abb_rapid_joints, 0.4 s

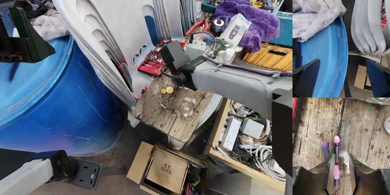R joints 42 126 89 -22 36 45, 425 -37 29, 70 -16 -69, -23 -97 -1, 25. L joints 17 59 75 -52 13 9, 276 364 305, 82 1 -57, 1 -100 0, 87. Camera 62 0 558, 42 18 -89, 20 -97 -10
T_ROB_R: MoveAbsJ [42.3,126.3,89.4,-22.5,36.1,45.3], vmax, fine, tool0;
T_ROB_R: g_MoveTo 25.4;
T_ROB_L: MoveAbsJ [16.9,59.2,75.3,-52.1,13.1,9.1], vmax, fine, tool0;
T_ROB_L: g_MoveTo 87.0;

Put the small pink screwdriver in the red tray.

T_ROB_R: MoveAbsJ [42.6,128.6,91.0,-22.7,36.0,45.8], vmax, fine, tool0;
T_ROB_R: g_MoveTo 26.8;
